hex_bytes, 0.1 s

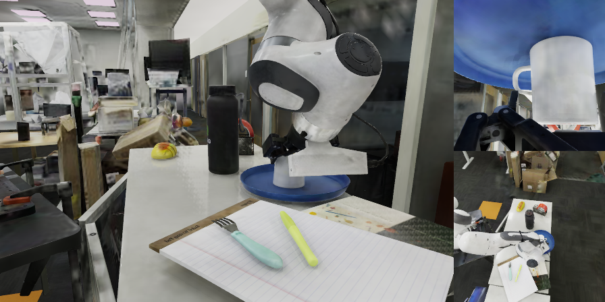R 148 178 702, -8 63 77, -100 0 -10, 88. Camera 238, 0 22 98, 100 0 0

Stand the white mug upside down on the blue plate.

7AE80572C800800800000
